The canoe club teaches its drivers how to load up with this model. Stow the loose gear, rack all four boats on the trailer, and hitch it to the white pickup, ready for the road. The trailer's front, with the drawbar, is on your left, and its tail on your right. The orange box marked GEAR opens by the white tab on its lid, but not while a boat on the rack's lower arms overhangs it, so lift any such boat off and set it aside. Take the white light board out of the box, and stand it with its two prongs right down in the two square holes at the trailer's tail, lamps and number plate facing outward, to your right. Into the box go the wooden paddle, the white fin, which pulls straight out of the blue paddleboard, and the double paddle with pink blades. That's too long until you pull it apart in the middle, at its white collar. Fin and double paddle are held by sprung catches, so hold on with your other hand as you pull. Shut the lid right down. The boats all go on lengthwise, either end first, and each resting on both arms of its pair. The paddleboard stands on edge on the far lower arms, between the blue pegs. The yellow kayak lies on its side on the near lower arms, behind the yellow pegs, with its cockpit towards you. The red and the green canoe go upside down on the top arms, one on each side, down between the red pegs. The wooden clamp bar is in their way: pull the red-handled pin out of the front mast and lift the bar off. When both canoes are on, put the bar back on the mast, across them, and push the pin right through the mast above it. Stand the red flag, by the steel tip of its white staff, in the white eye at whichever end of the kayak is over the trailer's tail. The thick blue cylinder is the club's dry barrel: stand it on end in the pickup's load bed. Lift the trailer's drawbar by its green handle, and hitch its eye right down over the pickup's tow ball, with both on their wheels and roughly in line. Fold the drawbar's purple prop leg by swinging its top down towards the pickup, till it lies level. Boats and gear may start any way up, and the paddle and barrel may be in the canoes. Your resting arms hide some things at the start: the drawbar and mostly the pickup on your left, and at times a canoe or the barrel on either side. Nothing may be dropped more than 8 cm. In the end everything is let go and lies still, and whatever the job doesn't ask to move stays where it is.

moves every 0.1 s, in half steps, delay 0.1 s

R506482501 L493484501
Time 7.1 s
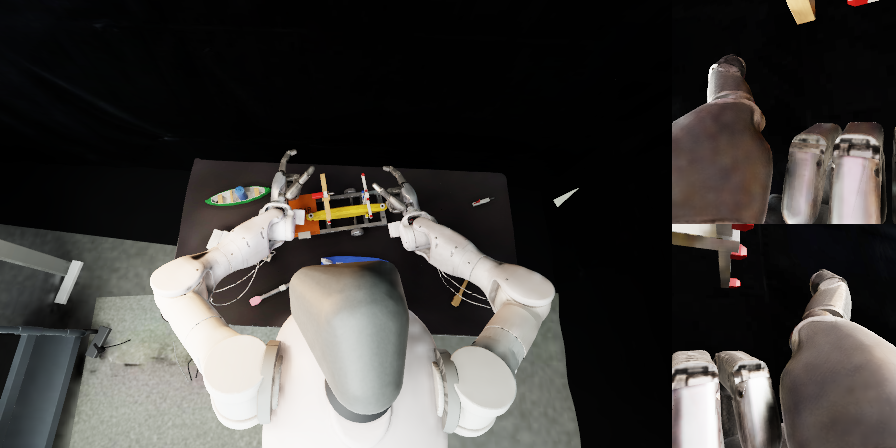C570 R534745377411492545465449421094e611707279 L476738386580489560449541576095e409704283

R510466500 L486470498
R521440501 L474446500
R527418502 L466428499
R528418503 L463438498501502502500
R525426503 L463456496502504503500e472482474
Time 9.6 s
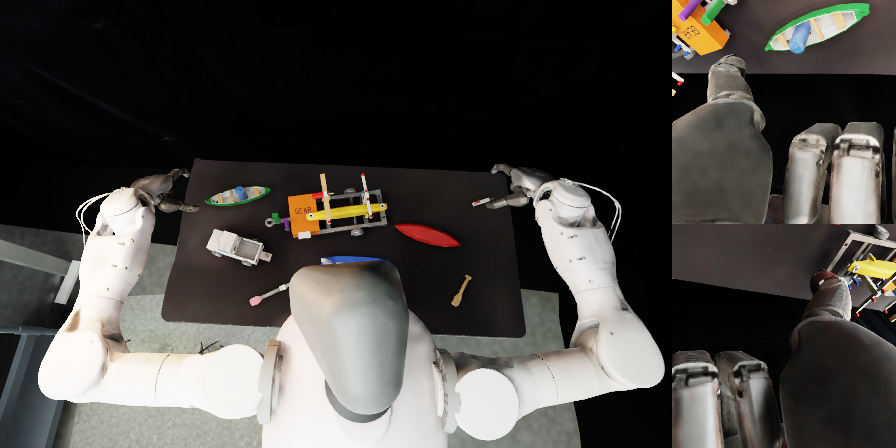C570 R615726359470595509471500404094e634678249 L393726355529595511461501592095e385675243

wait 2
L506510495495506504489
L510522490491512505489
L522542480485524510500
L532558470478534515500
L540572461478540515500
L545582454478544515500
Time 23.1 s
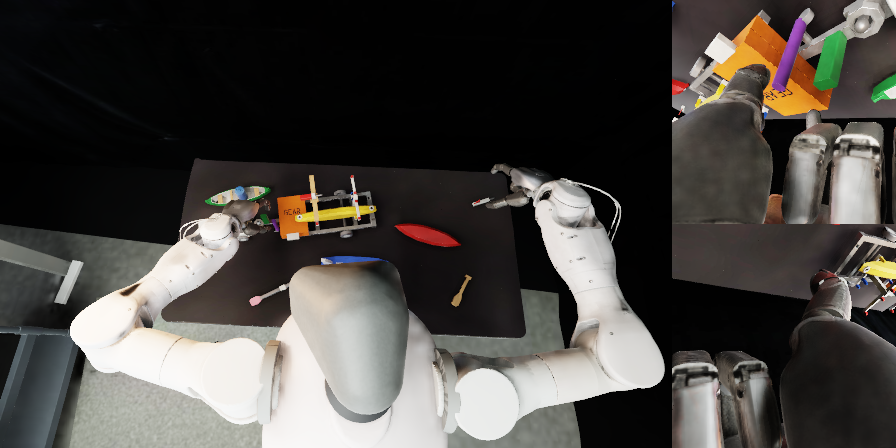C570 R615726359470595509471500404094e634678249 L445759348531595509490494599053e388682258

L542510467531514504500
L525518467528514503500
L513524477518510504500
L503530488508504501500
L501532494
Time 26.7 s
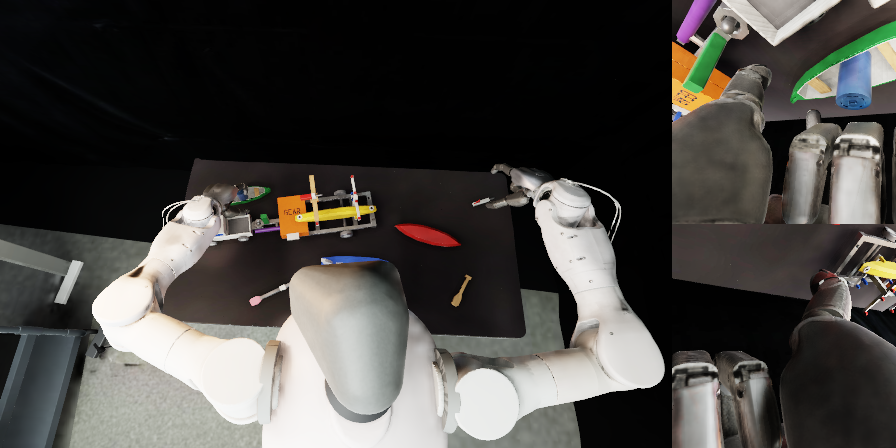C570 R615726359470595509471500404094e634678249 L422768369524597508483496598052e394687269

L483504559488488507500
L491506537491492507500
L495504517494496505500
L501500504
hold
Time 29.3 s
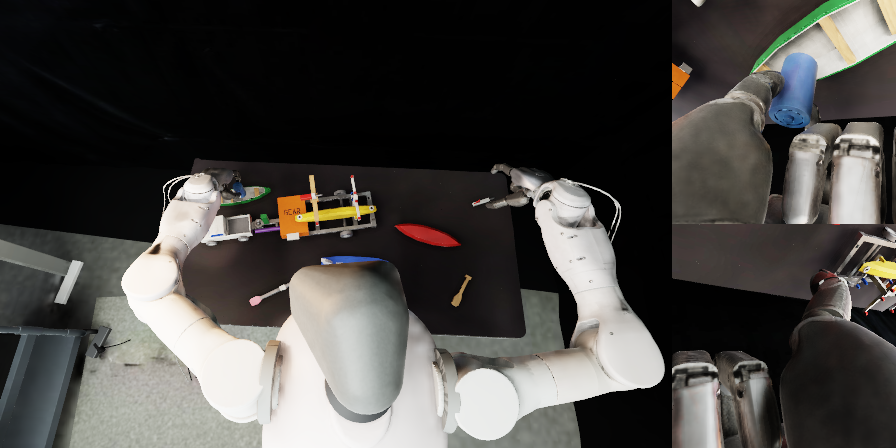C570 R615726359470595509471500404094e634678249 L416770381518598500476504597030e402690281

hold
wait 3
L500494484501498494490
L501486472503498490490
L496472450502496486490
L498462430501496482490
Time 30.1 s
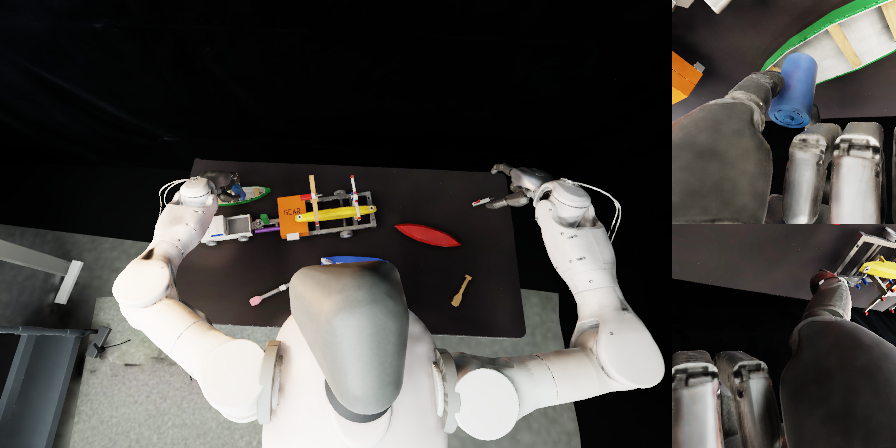C570 R615726359470595509471500404094e634678249 L416768376523597501475504597030e398688276

L492468428501498489490
L490476429500502497490
L485488426500506510490
L482498422499508518490
L487502444500506516490
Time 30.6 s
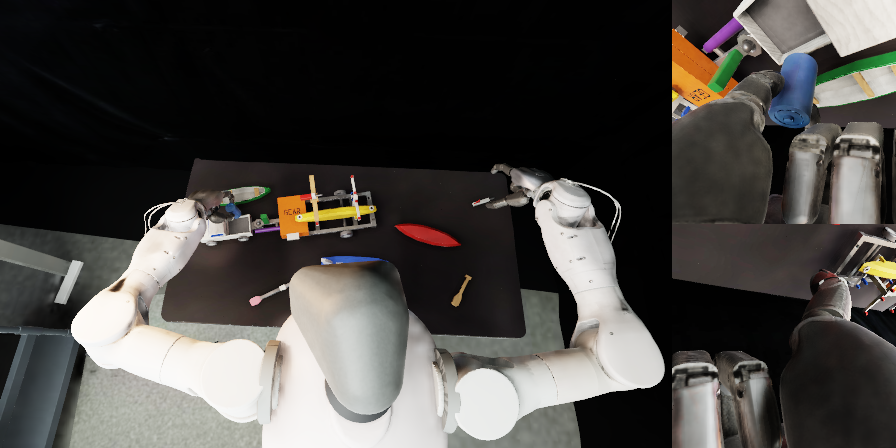C570 R615726359470595509471500404094e634678249 L414762356524597501478505597030e389681259

L489504463501504512490
L494502482501502507490
L498500497
hold
hold
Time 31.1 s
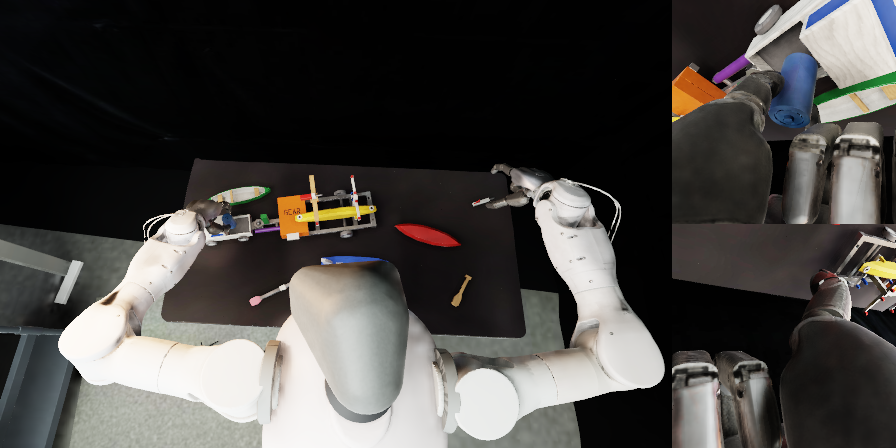C570 R615726359470595509471500404094e634678249 L413763349517599500480503598030e387679253

hold
L501510502
L501522502501500502490
L502528499
L503528500
L501524502
L500520500
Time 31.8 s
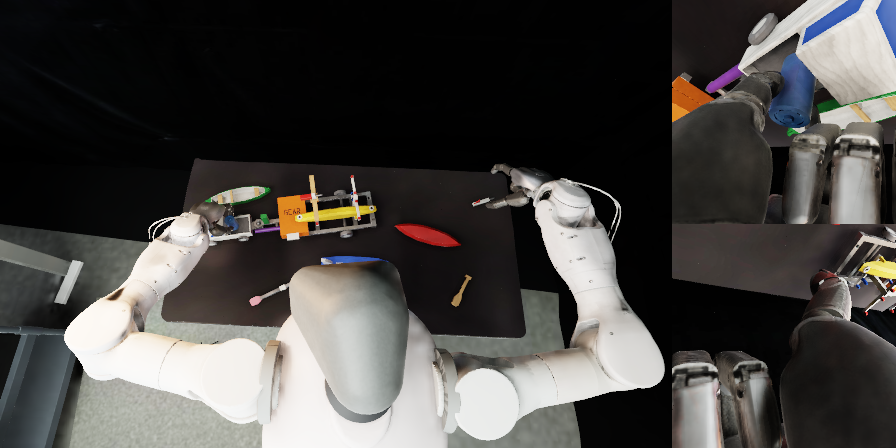C570 R615726359470595509471500404094e634678249 L413768349516599501480503598030e387681255

L502510499501500502528
L502502499500500500528
L500500500500500500515
hold
hold
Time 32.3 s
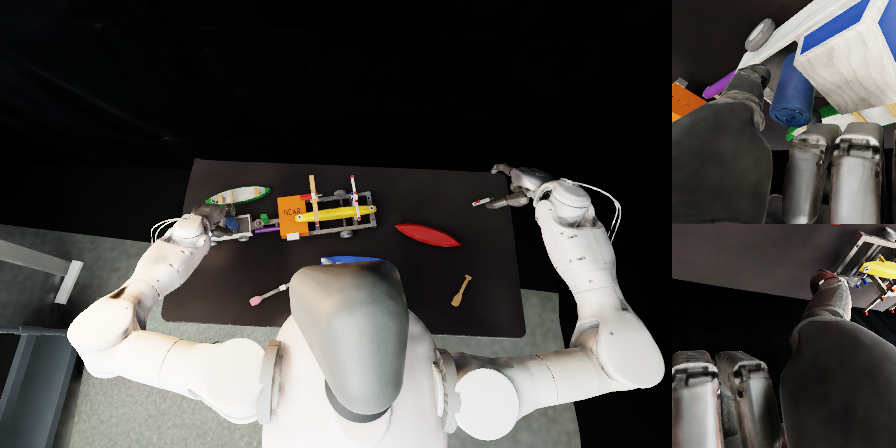C570 R615726359470595509471500404094e634678249 L413770349516599501480502598053e388681256

hold
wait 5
R483504495498500507465 L500486500
R468506492497502515465 L503470500
R440512486497504528490 L504456502
R414516478497504541500 L504448502500500497500
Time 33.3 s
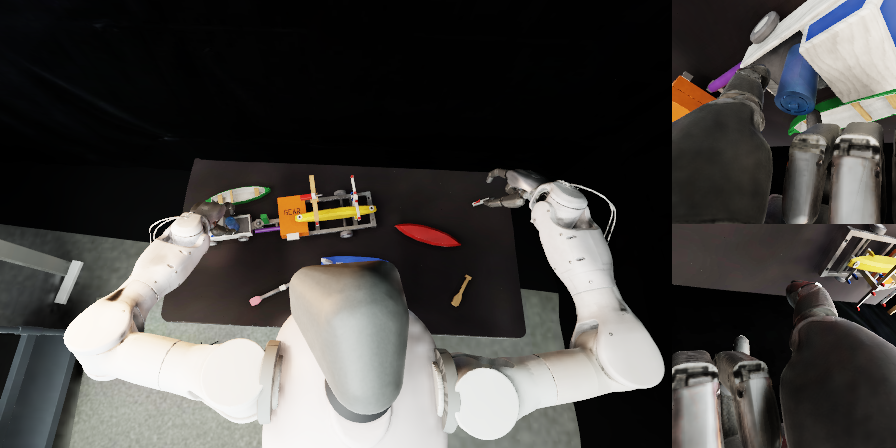C570 R610727358462592508470496405057e634679248 L414766349516599501480502598053e387680255

R401520474491506547500 L504448512498502494500
R394522472490510551500 L507452522497506492500
R389522473487512551500 L513436536496508488500
R389522473484514551500 L516418546496510482500
R388520474480516552500 L515416542502510480500
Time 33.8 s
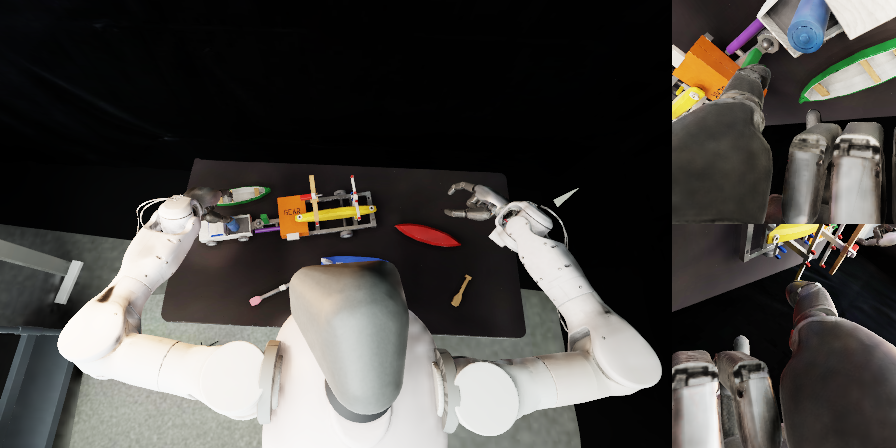C570 R581732351424565506469473409057e635682247 L416750355523597497485506599053e387678255

R391524474477518551500 L512422531506508482500
R389526475474522548500 L506444518506506488500
R387526477470522549500 L505464509505504493500
R387530479467524546500 L502484503
R386534481464526541500 L500494500
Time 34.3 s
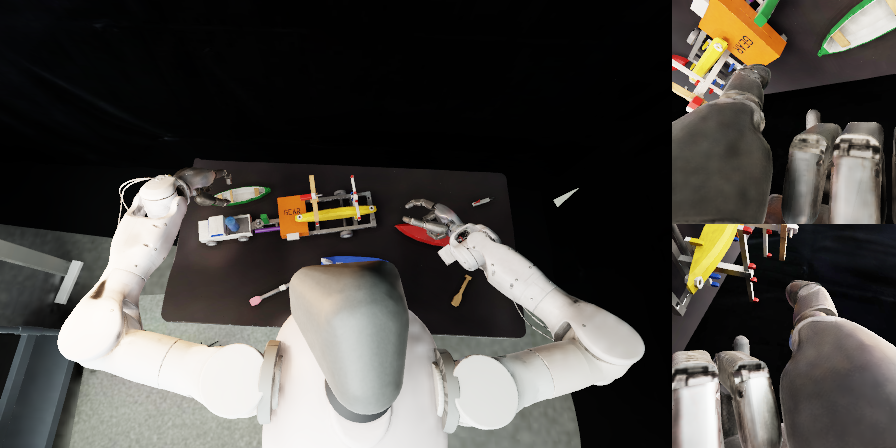C570 R551739345404524514474438426057e632686254 L418735361534594500492503600053e388677257

R387538482461526538500
R388540487460526537500
R387544489459528532500
R388548494457528529500
R400548502460526527500
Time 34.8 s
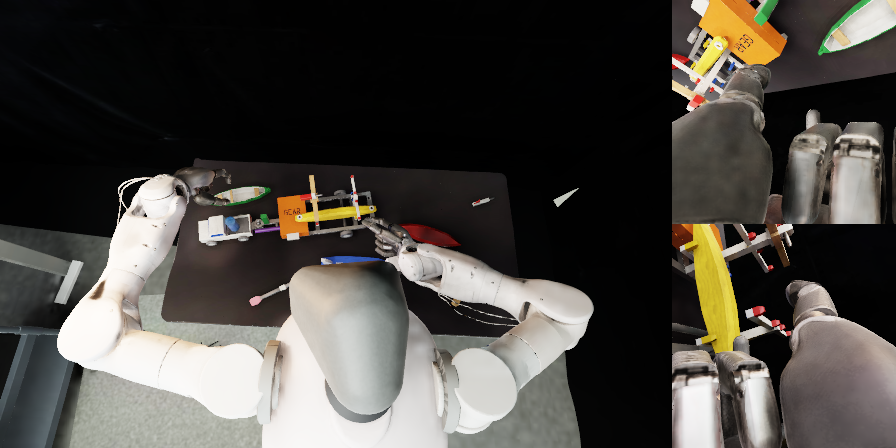C570 R521750341407500536485408463057e622699270 L418734361534594500492503600053e388677257

R408544509465524523500
R427534511472518517500
R446526509480514510500
R457522513485514510500
R459520512486514511500
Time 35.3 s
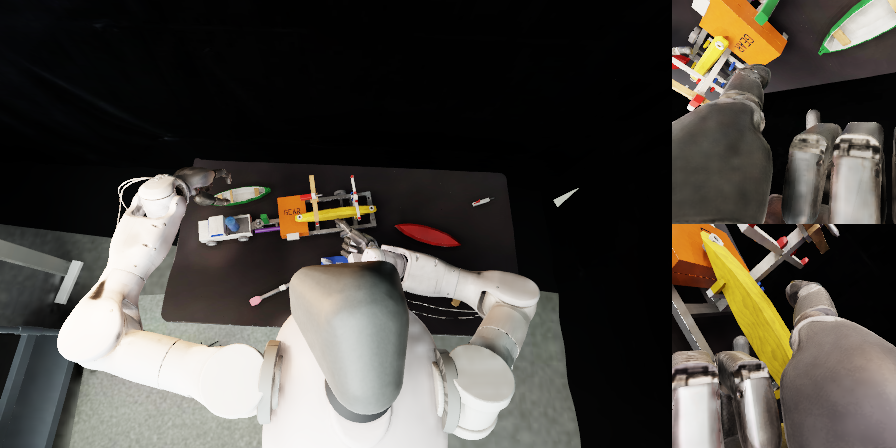C570 R501760344416497554497400491057e605715279 L418734361534594500492503600053e388677257

R466516512487512510500
R470514511489510506500e466512514
R484508505495506504500e481500512
R496500501
hold
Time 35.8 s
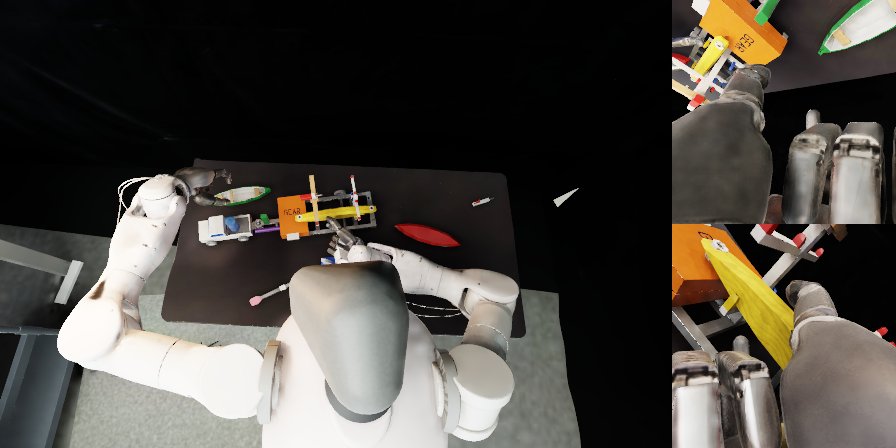C570 R494763347421497562503400499057e597720281 L418734361534594500492503600053e388677257

hold
hold
R504504512
R507506522
R509506528
R512508531500502500500
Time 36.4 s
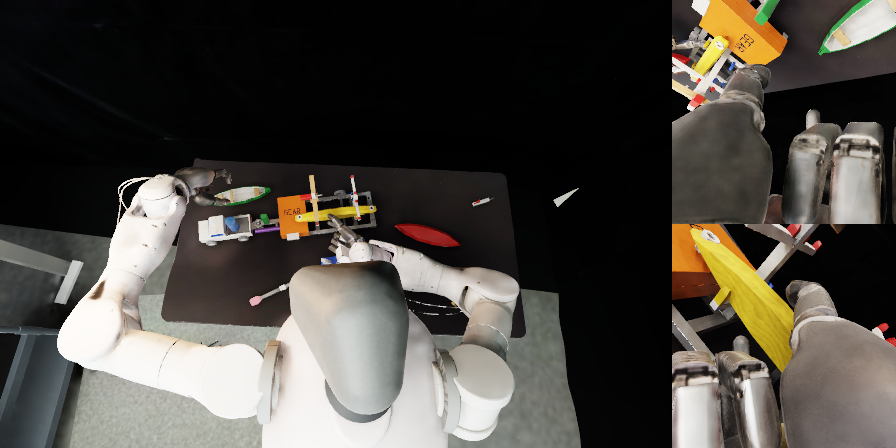C570 R495764350422497562504400499057e597720282 L418734361534594500492503600053e388677257

R509508528
R507506525e496486514
R504502515500500500471e499488511
R500500503500500500471
R499500498500500500490
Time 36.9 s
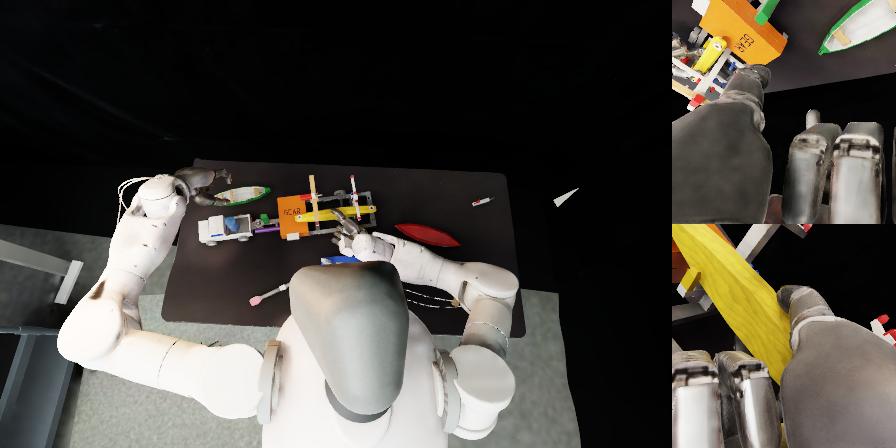C570 R498766356422497563503400499042e596717285 L418734361534594500492503600053e388677257

R500500500500500500490
R500500500500500500490
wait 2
R500484500
R500470500
R501472494
R503478488
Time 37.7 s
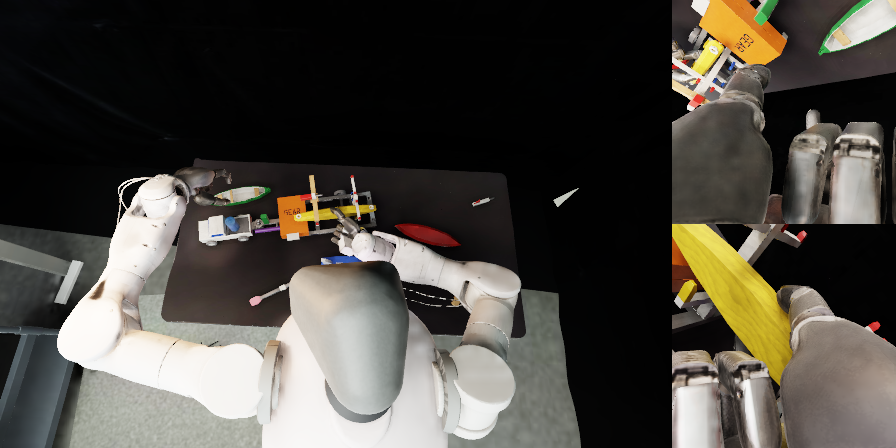C570 R497762355422497563504400500042e597716285 L418734361534594500492503600053e388677257

R506488475
R507496464e518492494
R506500459e518492494
R506498462
R508502461
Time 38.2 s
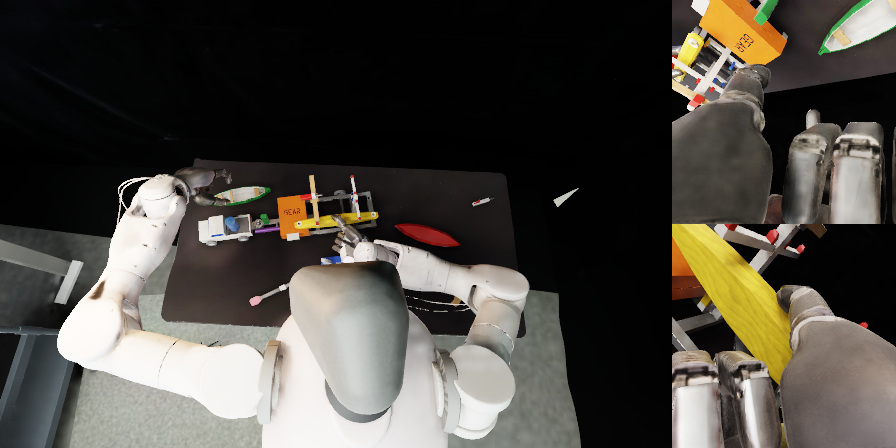C570 R498760347422497563504400499042e601715282 L418734361534594500492503600053e388677257

R508502458
R506500462
R505500468
R505500483
R503502498
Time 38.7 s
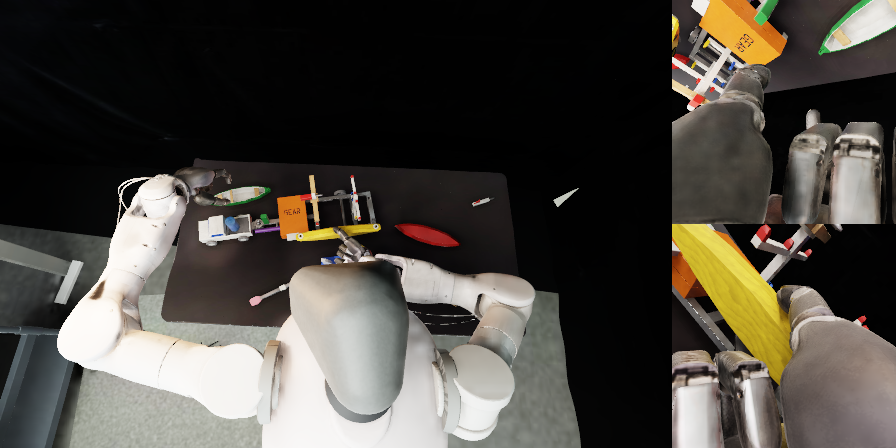C570 R500760337422497563504400499042e605717278 L418734361534594500492503600053e388677257

hold
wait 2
R510490497508498504490
R521480494515494509490
R541466488528488516490
R558452483541484523490
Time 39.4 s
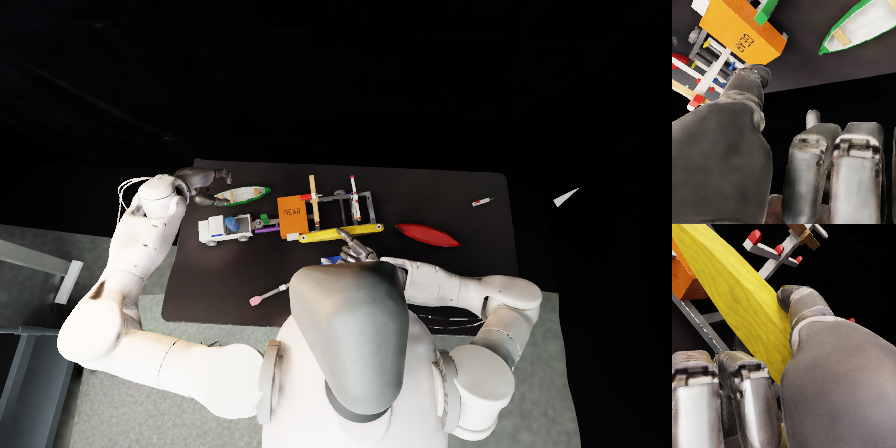C570 R504756336420487559509401490042e609714276 L418734361534594500492503600053e388677257

R563448483546476517490
R564446485551470510490
R560452489551466500490e540466466
R552460492549464492490e529468475
R544466501548466483490
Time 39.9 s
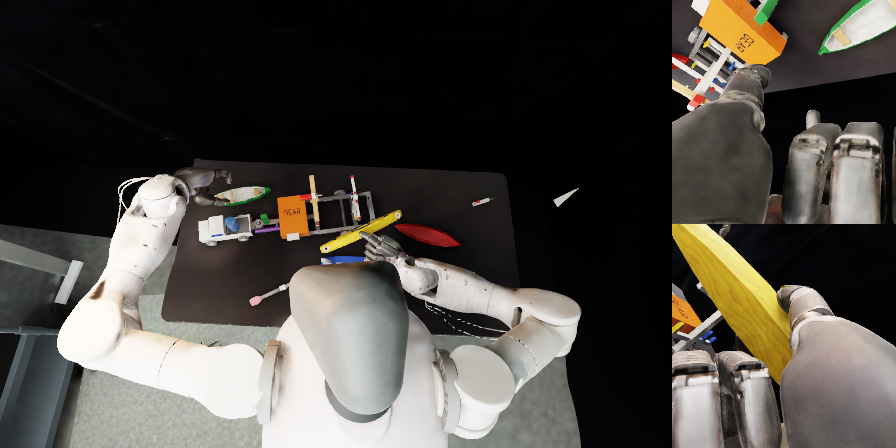C570 R519742332411459521527416452042e622704266 L418734361534594500492503600053e388677257

R538472506546468474490
R533480512545470470490
R529488518544474465490
R527494522543476461490
R527500525542478459490
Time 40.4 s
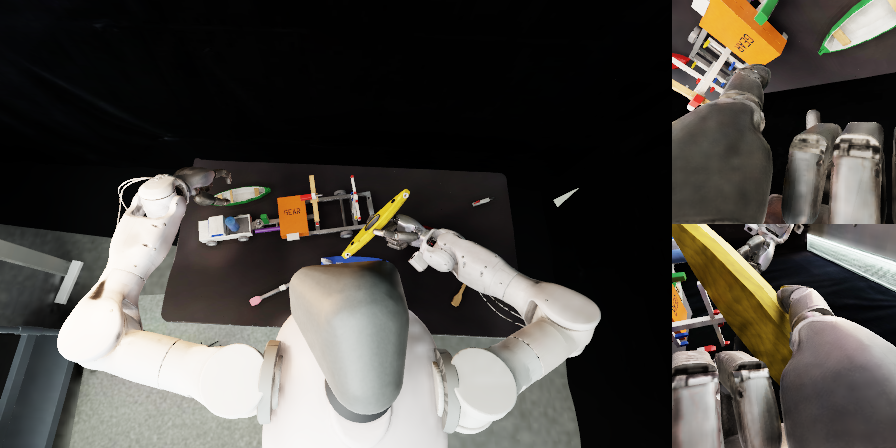C570 R528737335403487480524436427042e625696267 L418734361534594500492503600053e388677257

R526506530541480458490
R527508535541482455490
R528514539541484455490
R531518542540486453490
R532522544539488452490
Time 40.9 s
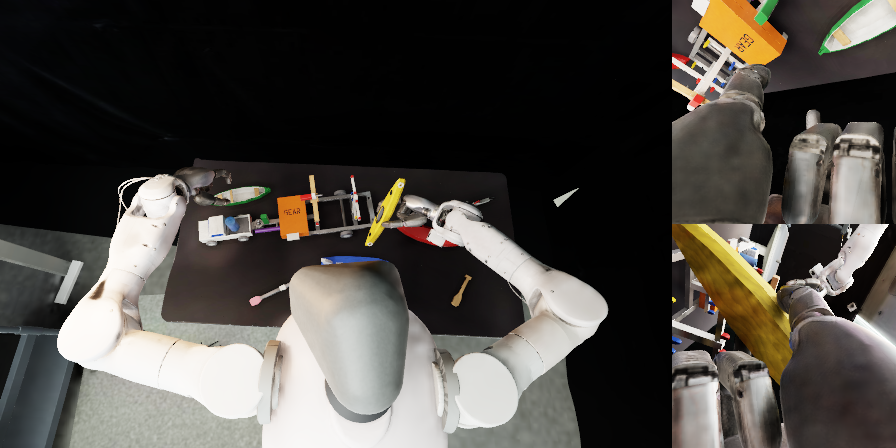C570 R536740344414539468516460410042e624689271 L418734361534594500492503600053e388677257

R536526548537488450490
R540530550534488450490
R542534551533488448490
R546538553529488447490
R550540550525488445490
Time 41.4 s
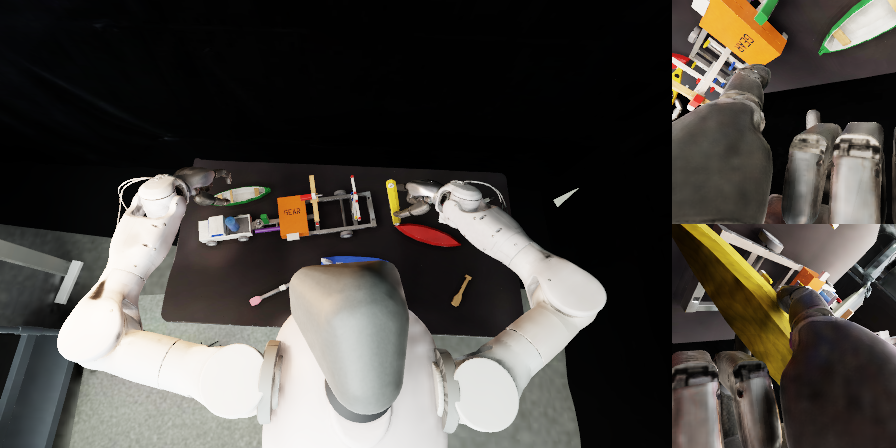C570 R547749357448583480514485402042e620684277 L418734361534594500492503600053e388677257

R554542546524488443490
R557544547523488441490
R560546547520490441490
R564548546517490441490
R567548546517490441490
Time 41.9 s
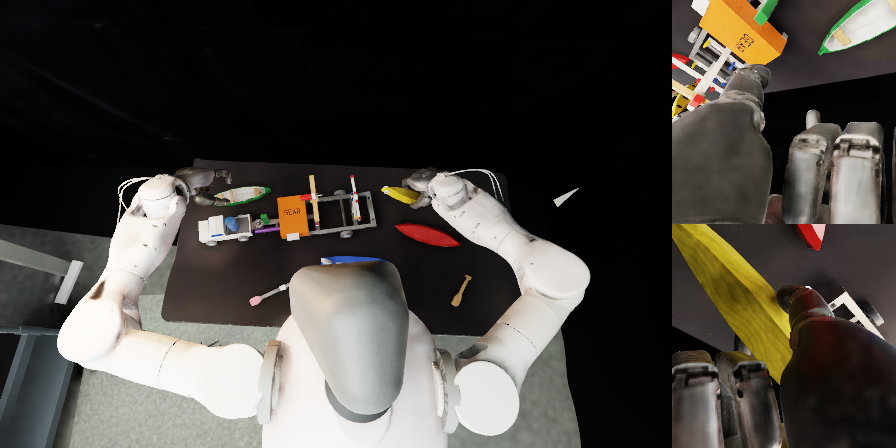C570 R564761370504600498520497402042e613681286 L418734361534594500492503600053e388677257

R567550546517490441490
R566548545517492441490
R565546543517492444490
R551538536513492454490
R540532525510494464490
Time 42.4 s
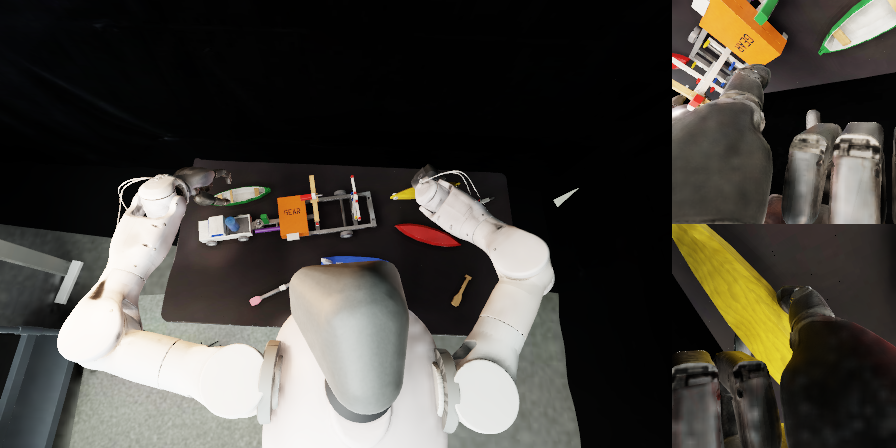C570 R583774383555582515527500404042e600684295 L418734361534594500492503600053e388677257

R522534515507496479490
R509540505501498492490
R501536502
R498532501
R498516501501500502519
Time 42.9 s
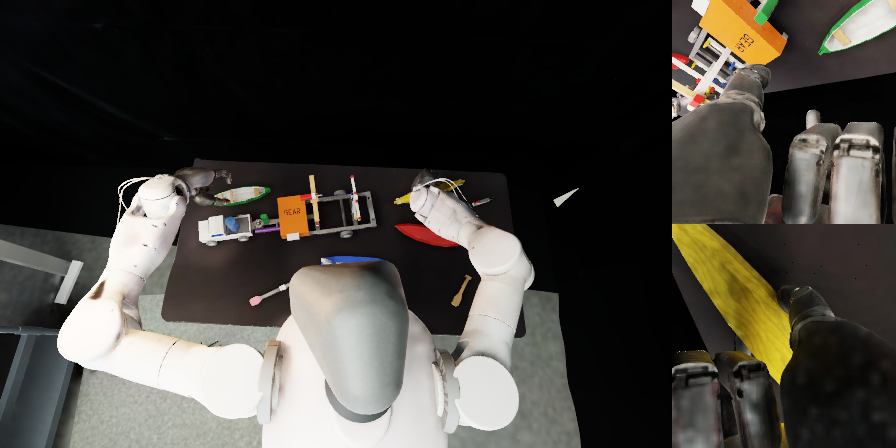C570 R587784386565573519530499404042e594691298 L418734361534594500492503600053e388677257

R499504498501500502519
R500500500500500500510
hold
hold
hold
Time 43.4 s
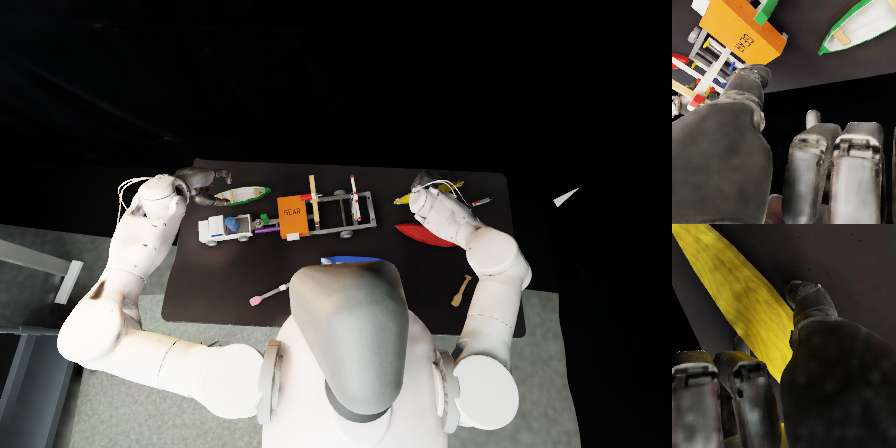C570 R587785386565573520530499405055e593691298 L418734361534594500492503600053e388677257

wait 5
R498486497 L513510494502508503500
R497472492 L526518487505516506500
R495458491 L547532473510532513500
R493450491 L566544464514546517500
R494454492501504504500 L575550459515552519500
R495460491497506510500 L579552458518556519500
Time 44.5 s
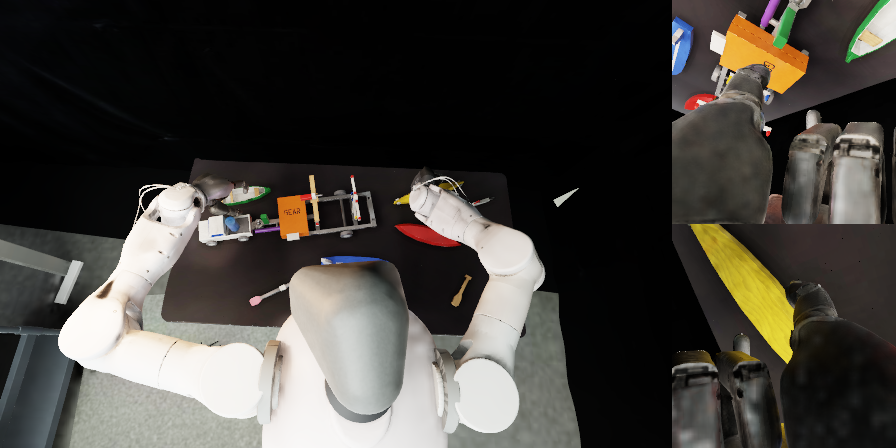C570 R585775384564574519529499404055e598685296 L430742355523597500521495598053e388678257

R498466484495510522500 L577550459519558518500
R498466478493516533500 L574548462518558516500
R501456472489518544500 L572546466516560518500
R501446469488520553500 L571544467516560518500
R507436467489518557500 L566538468515560519500
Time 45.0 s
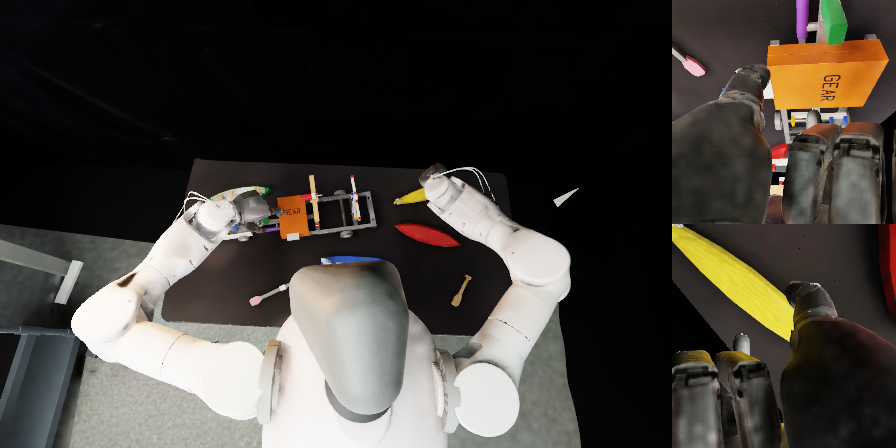C570 R584765377540591506517499401055e609678289 L450755344508599509571488570053e390681263

R508432465489514557500 L562532472512560519500
R514424463492512557500 L552522479509554518500
R516418459495510558500 L544516481505550519500
R522418463496508554500 L529510488503536513500e525476544
R523424464498504550500 L518506494502522509500e520468535
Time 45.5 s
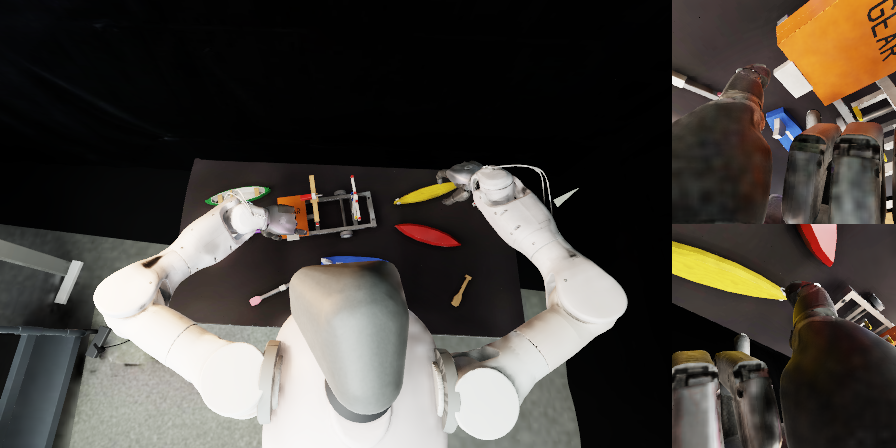C570 R586744367486599495507496400055e624675273 L464762337497599516597499525053e396682274

R519446472500502533500 L510498503502510506500
R514466482500502520500
R505484491500502510500
R503496498 Le504488505
Le504488505
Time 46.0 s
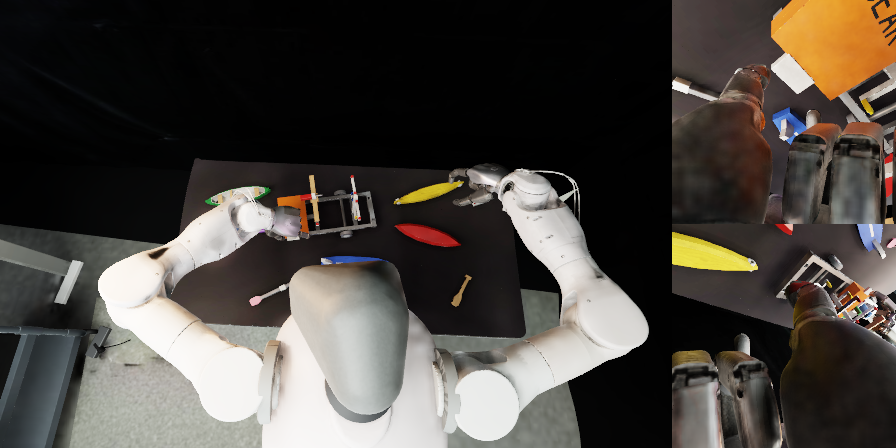C570 R590734362464593496506498400055e629675263 L466763336495599516598502518053e398679278

hold
hold
hold
hold
hold
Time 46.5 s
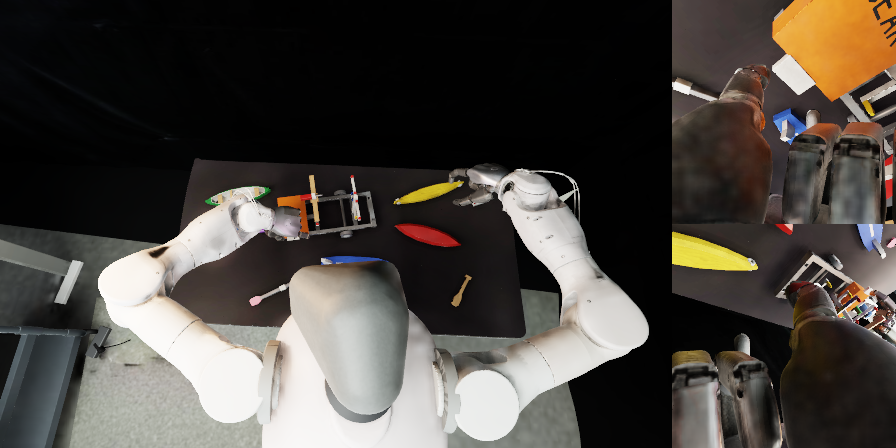C570 R590734362464593496506498400055e629675263 L465763337495598516598502518053e398677278

hold
hold
L498508501
L497518502
L497526502
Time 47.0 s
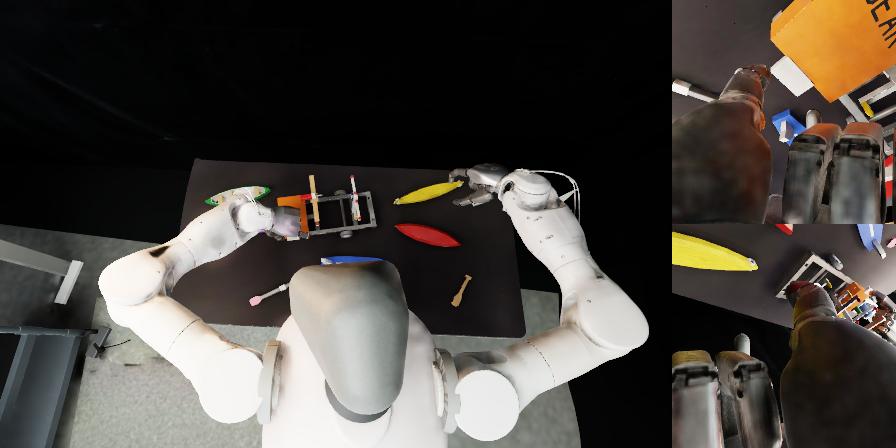C570 R590734362464593496506498400055e629675263 L465764337495598517598502518053e399677279

L497528502e516486520
L497524500e517478522
L498518504
L498510501500500500495
L499504498500500500495
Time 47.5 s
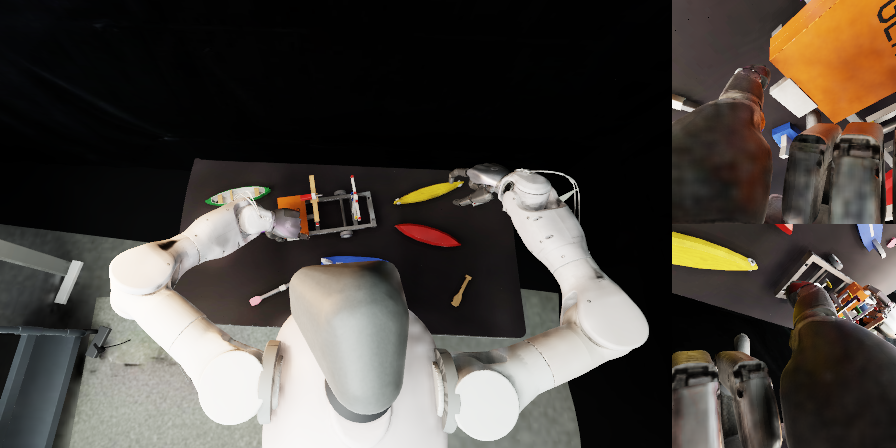C570 R590734362464593496506498400055e629675263 L465770338495598517598502518053e402676283

L500500500500500500495
L500500500500500500495
L500500500500500500495
L499500498500500500495
L499500498500500500495
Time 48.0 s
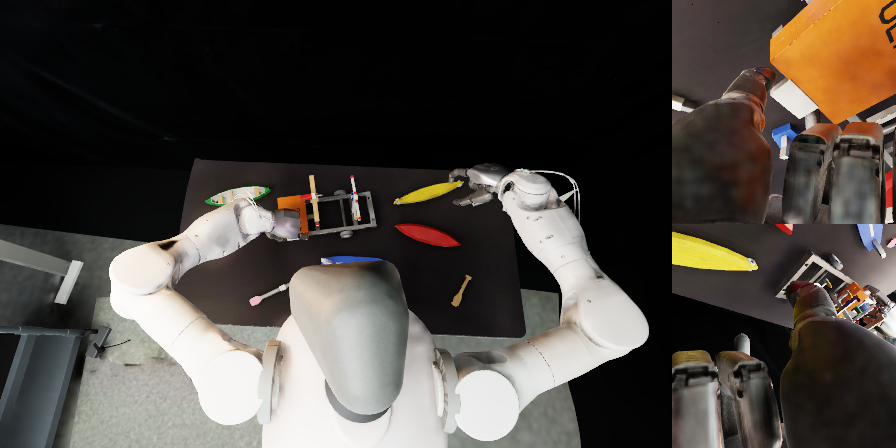C570 R590734362464593496506498400055e629675263 L465770337495598517598502519043e402676283

L500500500500500500495
L500502500500500500495
hold
hold
hold
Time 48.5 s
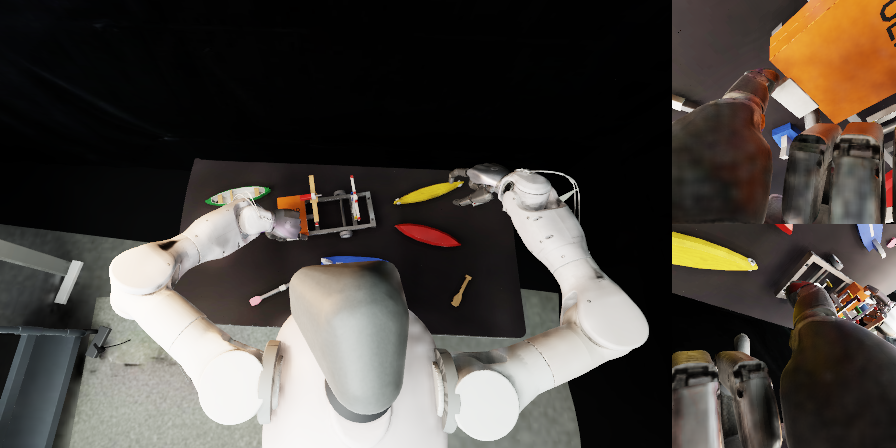C570 R590734362464593496506498400055e629675263 L465770337495598517598502519038e401676282

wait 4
L500484503502500503500
L501468504505498503500
L500454510508498501500
L498446514511500501500e497454492
L499442521511500501500e502448496
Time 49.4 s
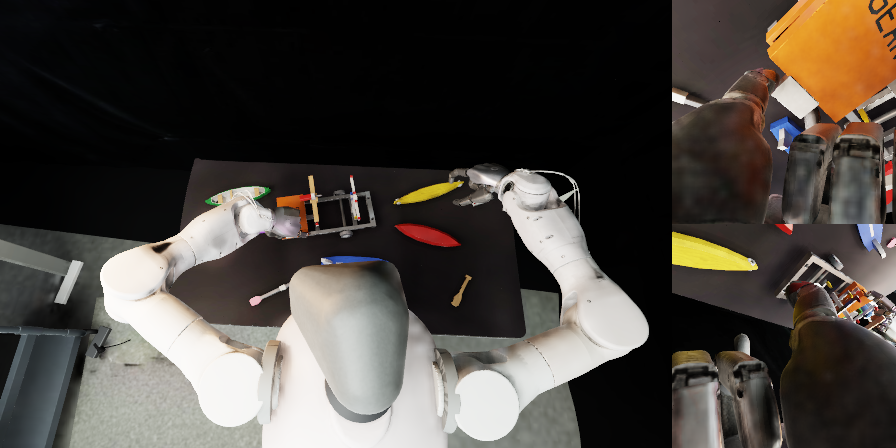C570 R590734362464593496506498400055e629675263 L464763338493598521598503519038e400673280

L498438530511500501500
L498442532513500500500
L496446537513500500500
L495452542511498501500e516456508
L495454545511498501500e523450513
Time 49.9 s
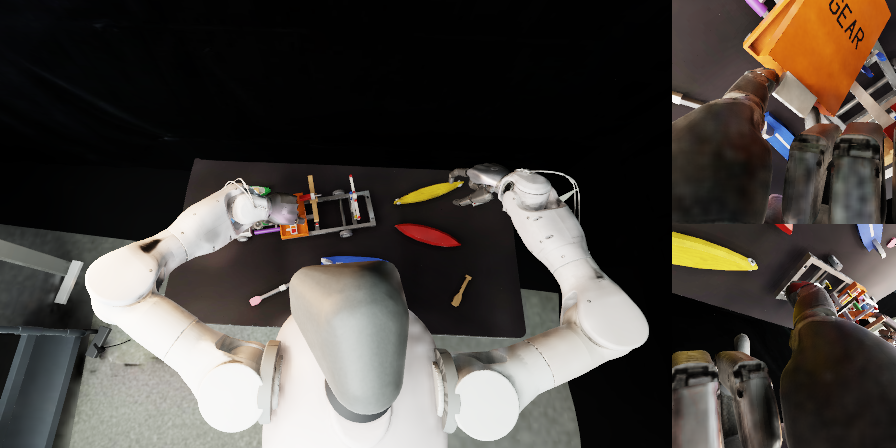C570 R590734362464593496506498400055e629675263 L463749346492595531598502519038e400664279

L495456552514500502500
L495462552513500500500
L494466553511500501500
L493472556511500501500e534466524
L494478561513500500500e541464529
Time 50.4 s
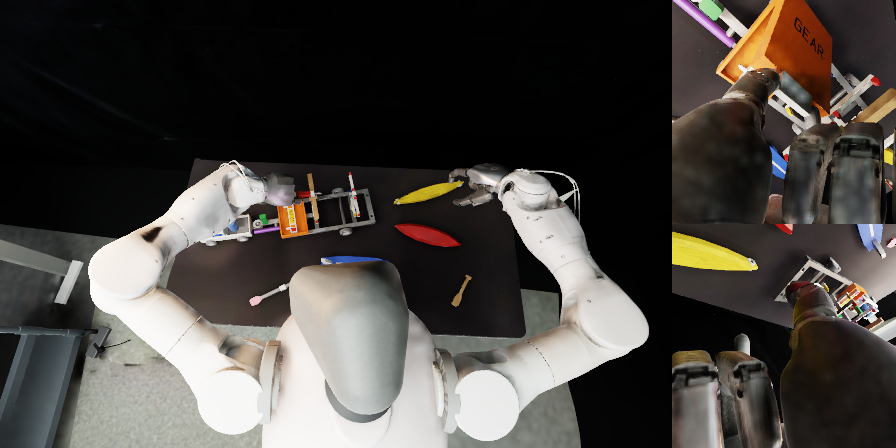C570 R590734362464593496506498400055e629675263 L461740359490591540598503519038e405657283

L497476564513500500500
L499484560512500499500
L500492558512500499500
L500498548512500499500e535492526
L502498539509500498500e536488523
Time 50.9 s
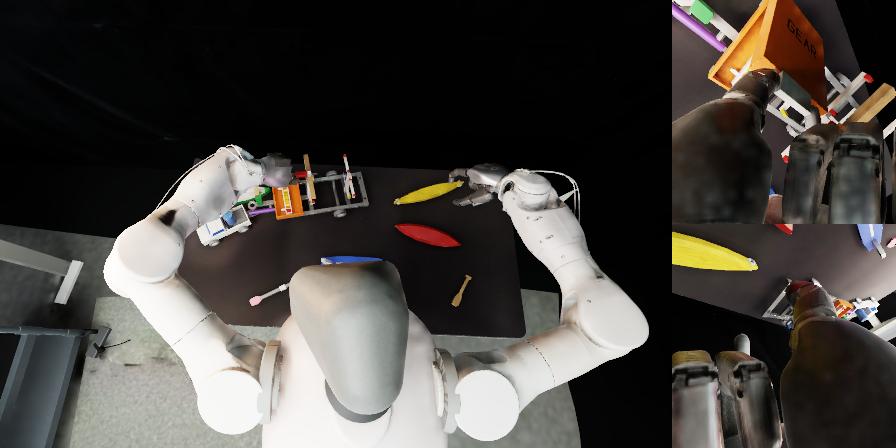C570 R590734362464593496506498400055e629675263 L458738375488586549598503520038e413655289

L505496522504500499521
L502496506502500499521
L501496502502500499509
hold
L501496502
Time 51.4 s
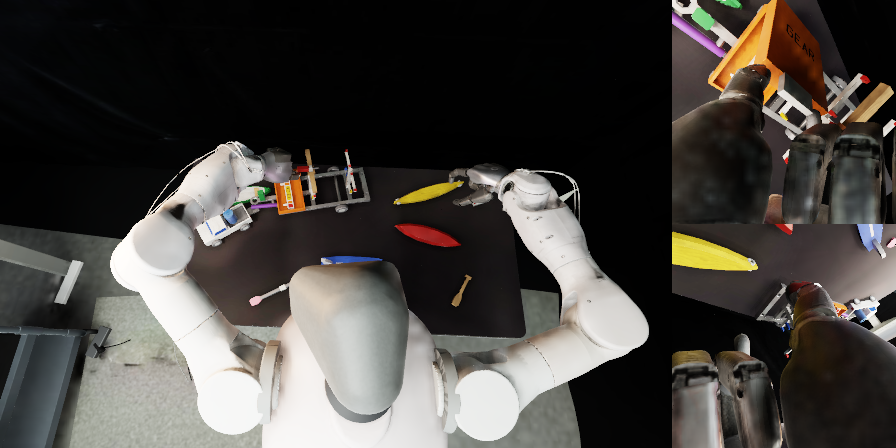C570 R590734362464593496506498400056e629675263 L458738379488584552598502519052e417653292

L503498500
L501498502
hold
hold
hold
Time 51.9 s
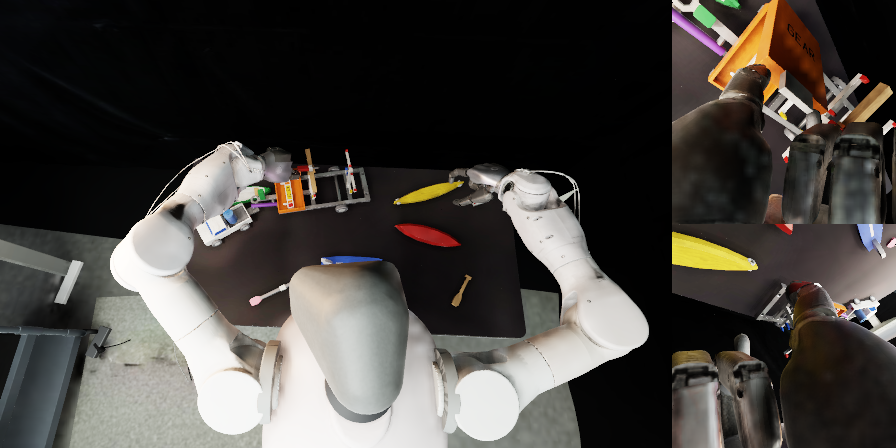C570 R590734362464593496506497400056e629675263 L459737379488584552598502520052e417653292

hold
R487508503499498498473 L503498488
R474516505498494497473 L504498476
R447528511498490494491 L501498466
R427538514497488492500 L501498456e491472479
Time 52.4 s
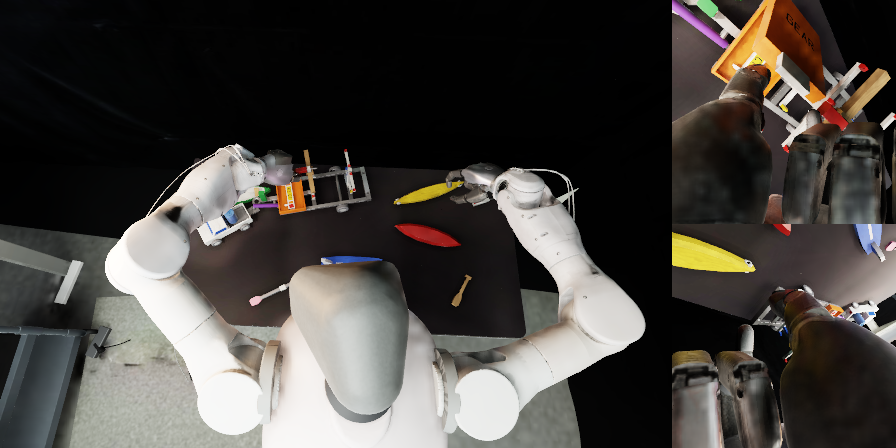C570 R585736363466594494508496400029e627675266 L460737375489584553598501519053e415652290

R413546515497488490500 L493500465498494497495e494476482
R404552520499488488500 L489502476497488492495
R399554521500486490500 L476508483492472483495
R401554519500488490500 L466510486487462477495
R401552519501490489500 L456510486483456472495
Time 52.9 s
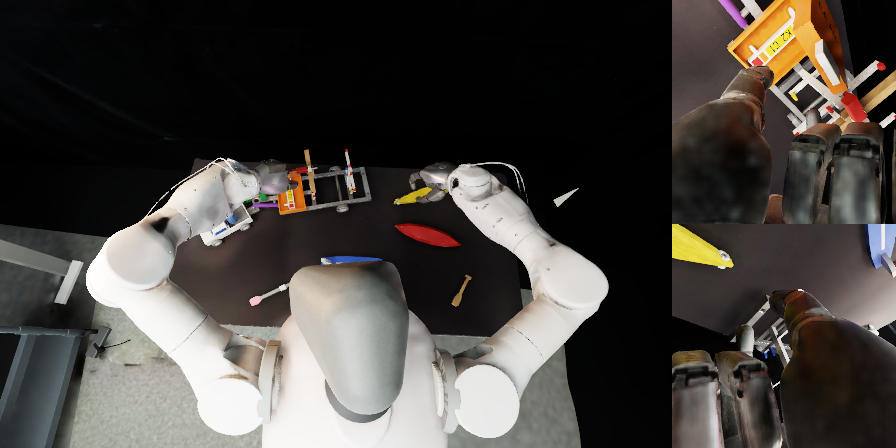C570 R561749368476596489519493402029e616677282 L457737368490588547594492534047e410649284

R400552518503490488500 L452508484481450466495
R400554518506492488500 L449512487480450465495
R398554519507494487500 L449514490480452465495
R410546518507494487500 L452522497480450468495
R423540515506494488500 L454530506479446470500
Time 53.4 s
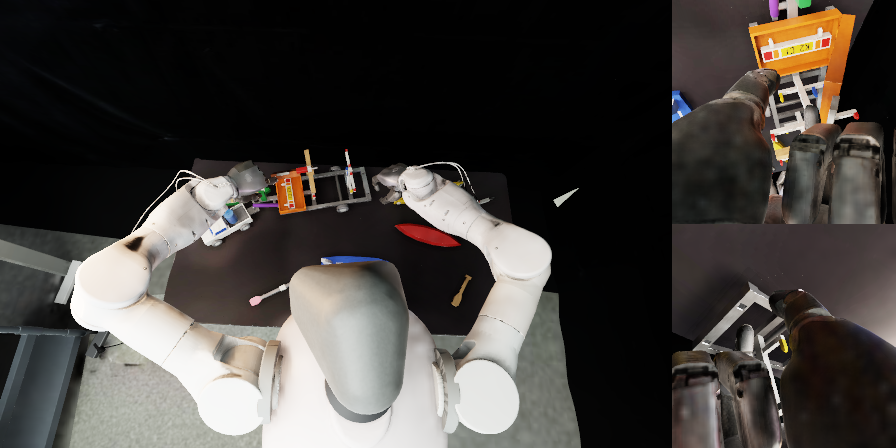C570 R535763373489599492525495403029e598683296 L444739366503596529562476575036e400656276

R440532511505498491500 L463542514479446473500
R455524507505498493500 L472552519477446475500
R467518506503498495500 L486556521474448477500
R471514505503500495500 L495558522473448478500
R484508502 L502550519474454477500
